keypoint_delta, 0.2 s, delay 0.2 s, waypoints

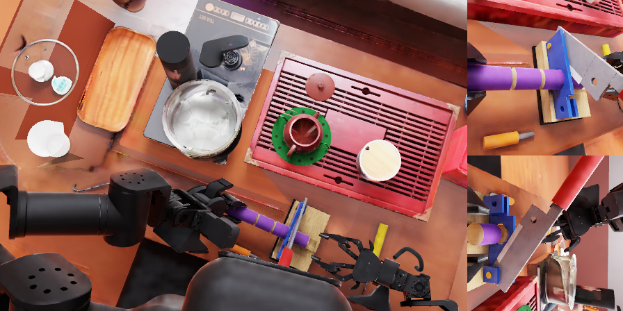R 187 1176 -16, -88 24 40, 41 0 91, 42. L 7 1194 63, 64 77 0, -38 31 -87, 29. Camera 1252, 0 99 16, 100 0 0

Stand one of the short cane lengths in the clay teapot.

R476520511497499494500500502 L500500500511491525488509475
